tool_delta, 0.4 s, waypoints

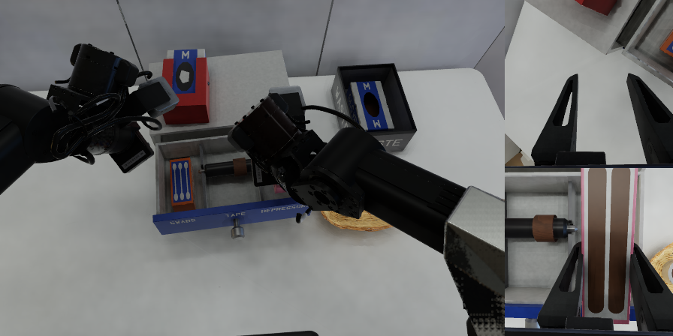R 47 512 294, -8 79 60, 99 0 14, 36. L -188 507 333, 7 85 53, 58 40 -71, 43. Camera 686, 0 88 47, 100 0 0

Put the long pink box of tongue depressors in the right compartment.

R485500520500487500489 L500499500500500498499
